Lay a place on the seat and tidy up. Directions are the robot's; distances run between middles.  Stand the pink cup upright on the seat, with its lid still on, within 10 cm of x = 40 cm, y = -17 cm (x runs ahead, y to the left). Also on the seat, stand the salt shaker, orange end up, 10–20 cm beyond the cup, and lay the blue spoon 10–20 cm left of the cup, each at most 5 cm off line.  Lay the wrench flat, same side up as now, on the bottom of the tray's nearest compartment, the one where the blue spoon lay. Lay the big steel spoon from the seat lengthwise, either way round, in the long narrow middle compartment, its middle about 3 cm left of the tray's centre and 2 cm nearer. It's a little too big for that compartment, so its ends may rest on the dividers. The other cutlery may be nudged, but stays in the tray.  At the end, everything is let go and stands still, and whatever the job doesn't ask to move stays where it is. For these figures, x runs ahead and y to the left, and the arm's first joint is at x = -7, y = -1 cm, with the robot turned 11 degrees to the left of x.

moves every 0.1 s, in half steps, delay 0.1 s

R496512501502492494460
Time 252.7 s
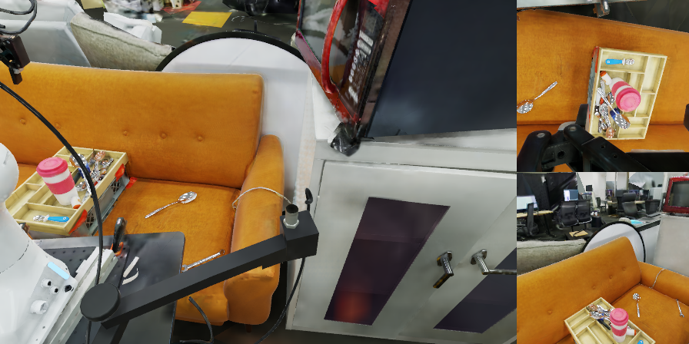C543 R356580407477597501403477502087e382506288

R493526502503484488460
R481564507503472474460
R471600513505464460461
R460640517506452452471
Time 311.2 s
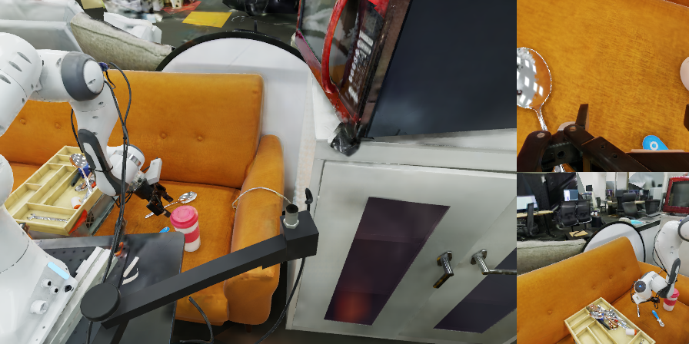C543 R414738451555584497520484403088e388577410

R445474567486460565500
R446482565487464559500
R446488570488466555500
R452498565492472548500
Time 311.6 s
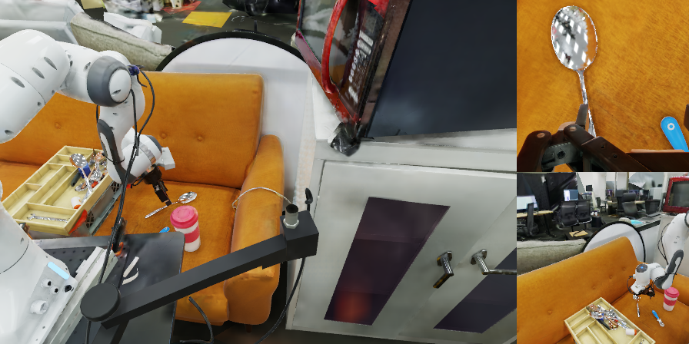C543 R408734461526597497543486411088e406574405

R459510555494476542500
R474520534496482530500
R479524521495486524500
R484520512496490513500
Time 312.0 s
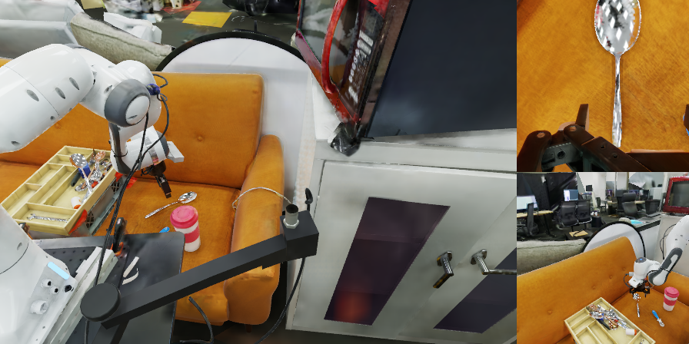C543 R403733468507600497553493416088e416579401

R488512507496494507500
R490506505497496503500
R490500505
R493498504
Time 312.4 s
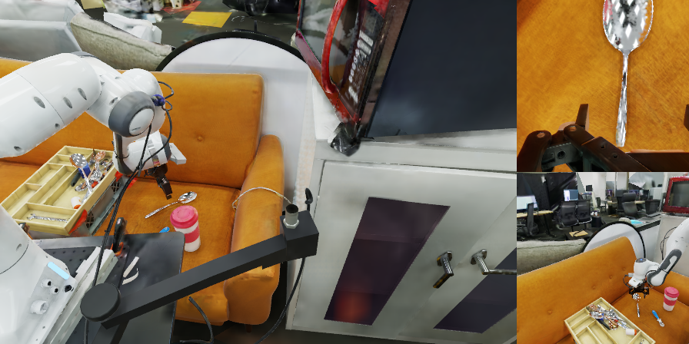C543 R402736470502600496556496417088e418583400

R493498502
R496498501
hold
hold
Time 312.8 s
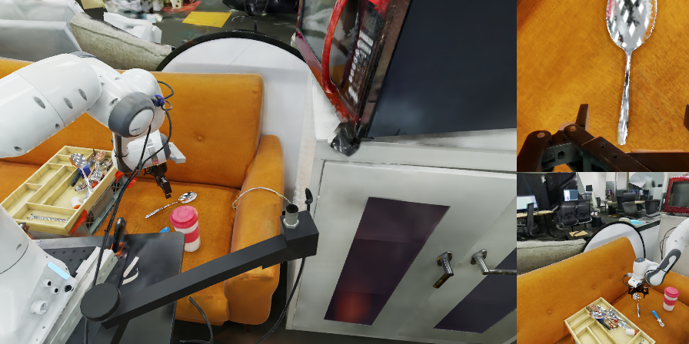C543 R402736470502600495557495418088e418583400

hold
hold
hold
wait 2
R499520498500500500460
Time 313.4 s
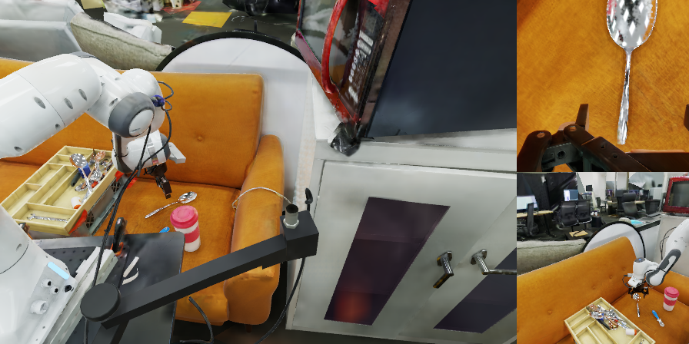C543 R401736470502600495557495418088e417584400

R497540495500502500460
R498578493500502500460
R499606496500502500460
R501606498502500499469
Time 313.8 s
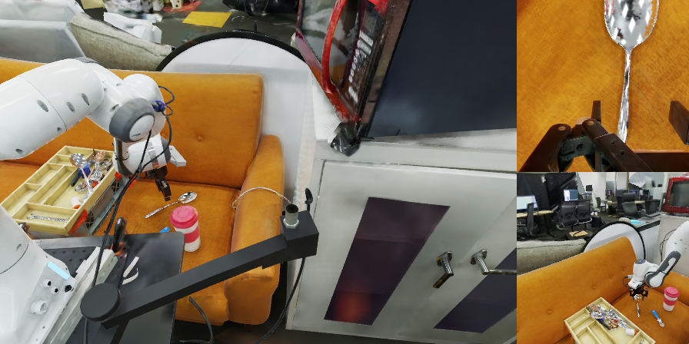C543 R401739469501600495557495418066e417586399

R501594504502500499478e451588503
R503568511503498497488e453562505
R503544520506498495500
R503526524508496494500
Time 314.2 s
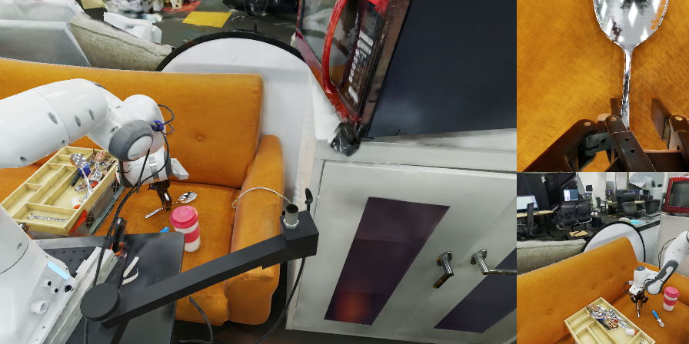C543 R401754466499600492555494417034e414599398

R504516522507498496500
R506512516507498496500
R504512514505498497500e474506509
R503510511505498497500e476504510
